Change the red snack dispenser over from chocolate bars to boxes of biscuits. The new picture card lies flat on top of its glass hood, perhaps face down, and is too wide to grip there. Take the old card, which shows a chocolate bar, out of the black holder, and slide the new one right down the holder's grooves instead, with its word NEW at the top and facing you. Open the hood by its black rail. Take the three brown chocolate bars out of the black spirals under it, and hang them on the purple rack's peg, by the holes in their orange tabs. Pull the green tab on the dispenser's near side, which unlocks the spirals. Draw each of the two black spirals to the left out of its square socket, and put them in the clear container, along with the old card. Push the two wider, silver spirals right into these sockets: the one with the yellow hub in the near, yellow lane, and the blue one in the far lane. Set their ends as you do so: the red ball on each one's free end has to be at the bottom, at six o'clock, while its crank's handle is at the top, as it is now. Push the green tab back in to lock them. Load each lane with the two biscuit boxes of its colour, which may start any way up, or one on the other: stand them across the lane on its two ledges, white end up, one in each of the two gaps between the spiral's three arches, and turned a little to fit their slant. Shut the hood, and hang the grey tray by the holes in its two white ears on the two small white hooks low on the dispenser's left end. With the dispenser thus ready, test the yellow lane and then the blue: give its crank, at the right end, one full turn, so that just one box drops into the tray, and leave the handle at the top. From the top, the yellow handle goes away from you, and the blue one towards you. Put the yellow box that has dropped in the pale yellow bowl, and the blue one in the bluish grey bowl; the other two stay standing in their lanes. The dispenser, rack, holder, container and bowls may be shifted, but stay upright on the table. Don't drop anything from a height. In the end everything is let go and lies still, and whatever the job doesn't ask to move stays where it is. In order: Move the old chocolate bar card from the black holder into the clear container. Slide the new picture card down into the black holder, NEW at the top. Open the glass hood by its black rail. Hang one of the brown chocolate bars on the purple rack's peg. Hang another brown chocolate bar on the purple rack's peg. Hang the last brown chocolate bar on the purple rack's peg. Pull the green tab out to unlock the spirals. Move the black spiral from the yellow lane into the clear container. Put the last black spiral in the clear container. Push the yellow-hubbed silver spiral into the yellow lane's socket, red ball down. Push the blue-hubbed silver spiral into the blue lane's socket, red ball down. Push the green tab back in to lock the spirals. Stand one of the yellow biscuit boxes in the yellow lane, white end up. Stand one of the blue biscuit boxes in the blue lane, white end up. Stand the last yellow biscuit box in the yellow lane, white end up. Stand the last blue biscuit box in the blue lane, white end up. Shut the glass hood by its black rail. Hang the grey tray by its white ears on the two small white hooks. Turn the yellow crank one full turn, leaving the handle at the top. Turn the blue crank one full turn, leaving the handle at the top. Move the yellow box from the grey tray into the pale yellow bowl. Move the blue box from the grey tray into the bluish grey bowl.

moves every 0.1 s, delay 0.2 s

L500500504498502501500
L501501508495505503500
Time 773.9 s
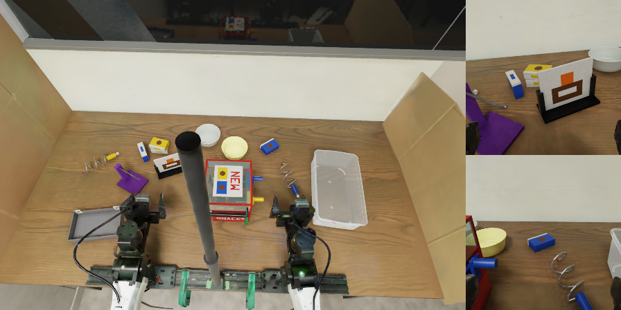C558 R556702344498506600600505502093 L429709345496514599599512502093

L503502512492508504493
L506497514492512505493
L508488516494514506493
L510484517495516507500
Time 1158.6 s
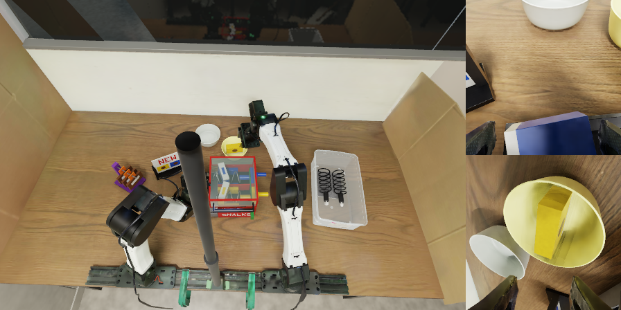C558 R512722410462588529519538410038 L468738381502550587600503496055

R500503500 L499500500499500500460
R500503500 L500500500500500500460
R500503500
R500503500
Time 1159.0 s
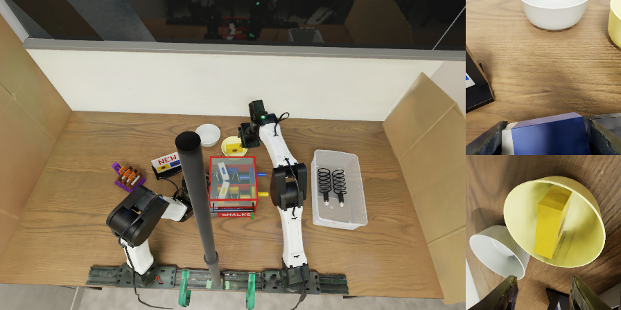C558 R512722410462588529519538410038 L468738381502550587600503496055

R500503500
R500503500
R500503500
R500504500
R500504500
R500504499
R500503499
R500503499
R500503499
R500503499
R500503499
R508499498 L502494501500500497490
R515495496500500500500 L503488502500500494490
R531487493501499501512 L505482503501500490490
R543478490503499501512 L507475506503500486490
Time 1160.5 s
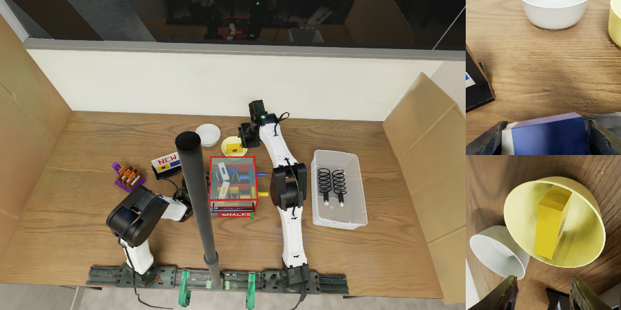C558 R513723410462588529518538409038 L468738380501551586600504496055

R551461487507498502519 L504470507504499480490
R552447485511497503513 L502466507506499475490
R544445481513496503524 L499466506506499476490
R536452477513495503518 L498470502504499479490
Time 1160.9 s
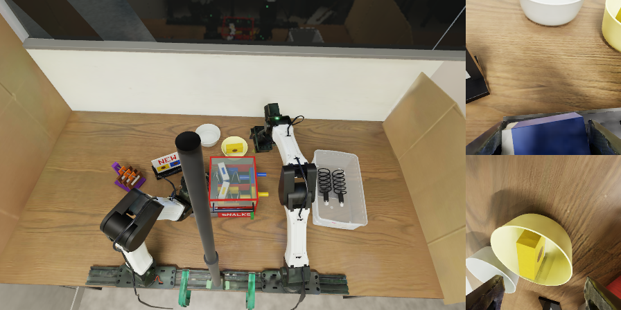C558 R530722406461588528515536408062 L468735380508552585599490496055

R528461474512495503520 L495465502503500485490
R524465474513496503512 L491458503504500489490
R520468478512497502506 L492456508505501493490
R517469481511497501500 L496457514506501496490
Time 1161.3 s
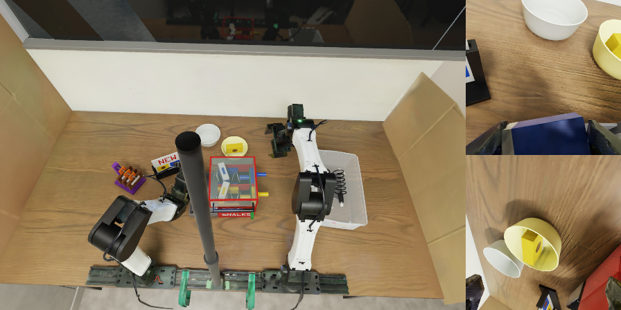C558 R543713399459584536515545412091 L465729379514552584597477498055

R509475488509497501500 L503462529507505500490
R503480493507497501500 L508461542509507504490
R499484495505497500500 L510460551508511509490
R498485496505498500500 L510466551505514514490
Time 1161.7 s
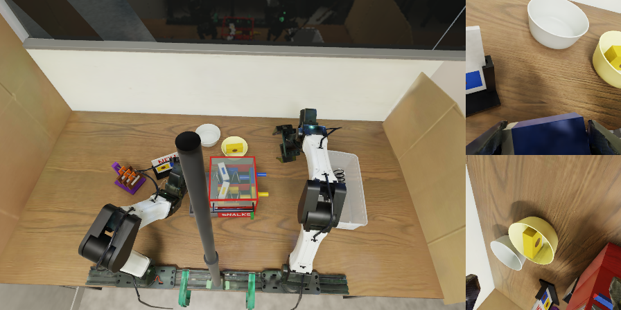C558 R547709396458581540514550415092 L464722386516552584597478495055

R499485496505498500500 L509466552506515515490
R498485496504498500500 L510463554508515515490
R499485497504498500500 L512470555508514514490
R500489498503499500500 L512477555507513513490
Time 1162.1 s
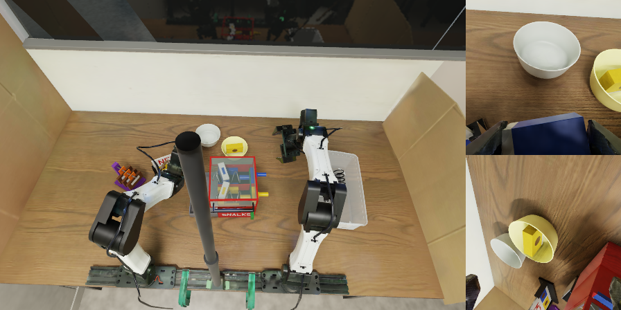C558 R547708395457580541515551415092 L466717399518555582598490484055

R500494499 L512485555506512511490
L511488556506510510490
L512490555506509508490
L512491554506507507490
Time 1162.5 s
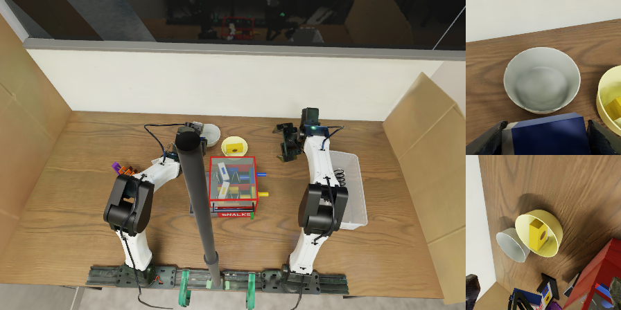C558 R547705395456579543516554417092 L470717415521556580596502473055

L511493552506506506490
L510494551507506505490
L508496548506505504490
L507499544506504504490
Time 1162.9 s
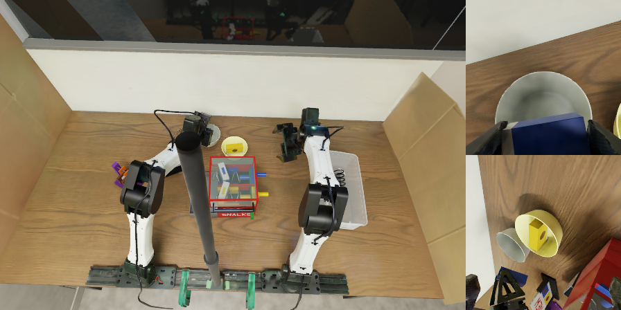C558 R547705395456579543516554417092 L474721430522557579594509467055

L504502532506503502490
L502504521506502501490
L501497514505502500490
L500489512505501500490
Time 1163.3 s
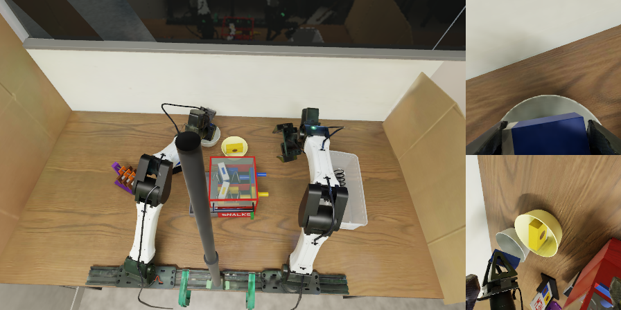C558 R547705395456579543516553417092 L476728438523558578592512464055

L500483512506501499490
L500482512506501499490
L499482512506501499490
L499482512506501499490
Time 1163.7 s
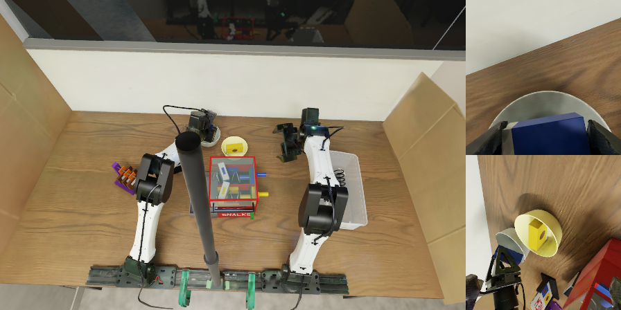C558 R547705395456579543516553417092 L476729438523559578592513463055

L499485509505500499490
L500492505
L501498502
hold
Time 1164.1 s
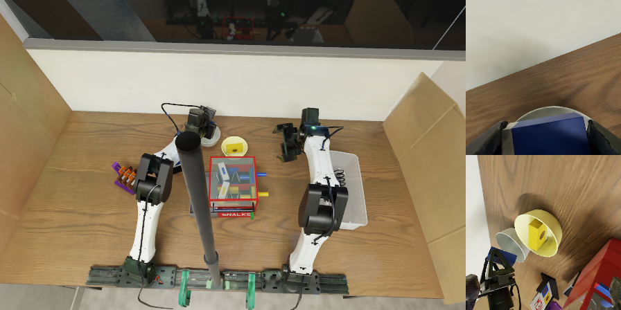C558 R547705395456579543516553417092 L476725441524555580592513464055

hold
hold
hold
L499506502501498501490
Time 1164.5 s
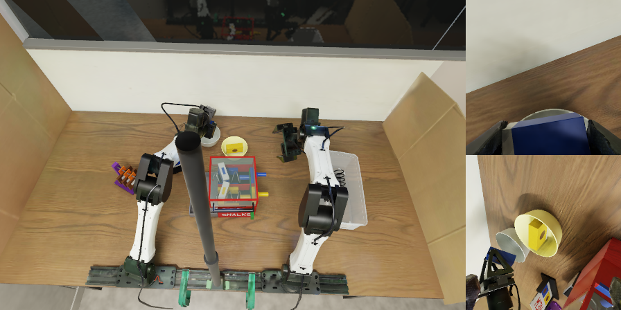C558 R547705395456579543516553417092 L476725441524554580592513464055

L497512505502495501490
L495519505502493501490
L493523504501491502490
L493521501500492502490
L494520498498493501490
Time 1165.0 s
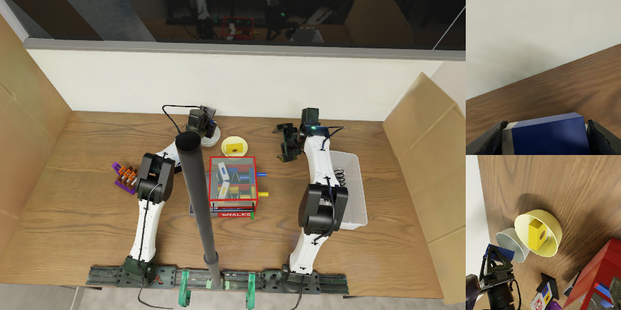C558 R547705395456579543516553417092 L475727444521550584593516467055

L497520495498495500490
L499517494497496500490
L499520493496497500490
L500524492495498500490
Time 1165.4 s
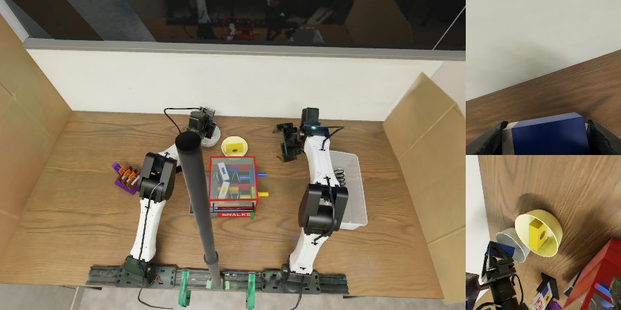C558 R547705395456579543516554417092 L474728446518547586594517471055

L500525491495498500490
L500525491496498500490
L500525491496498500490
L500525491495498500490
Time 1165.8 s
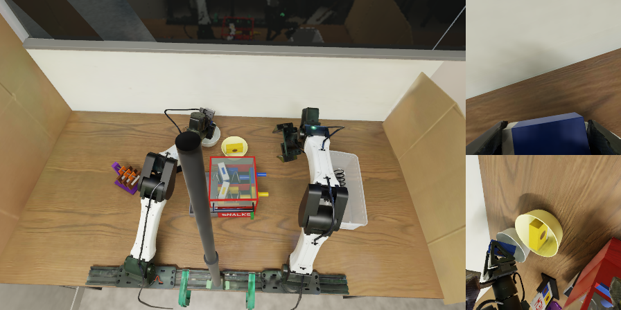C558 R547705395456579543516554417092 L474730446517547586594517471055

L500525490494498500490
L500522490495498500490
L500518490495498500490
L500518490495498500490
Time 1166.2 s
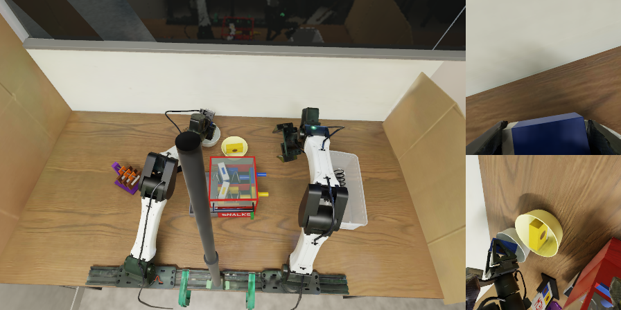C558 R547705395456579543516554417092 L474732446517548586594517471055

L500518490495498500490
L501514492496498500490
L501507495
L500503498
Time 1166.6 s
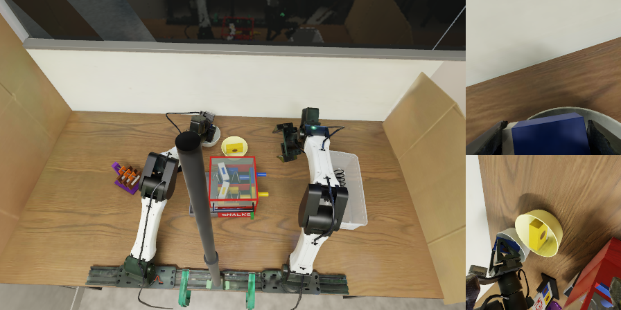C558 R547705395456579543516554417092 L474736444516550585595517472055

L499502499
hold
hold
hold
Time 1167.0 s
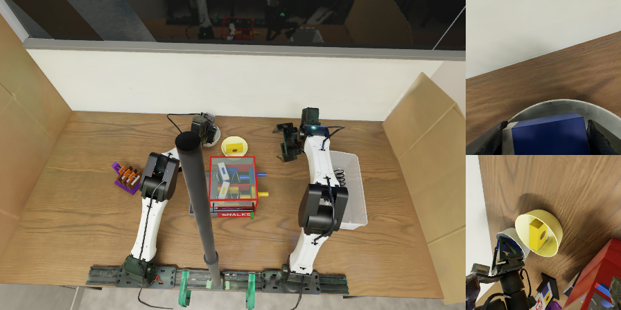C558 R547705395456579543516554417092 L474736444516551585595516473055

L499500500500500500514
L499500500500500500512
L499500500500500500510
hold
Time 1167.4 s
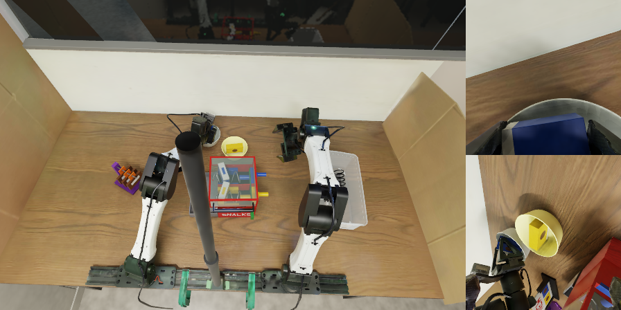C558 R547705395457579543516554417092 L474737444516551584595516473066

hold
hold
L499491498
L499483496
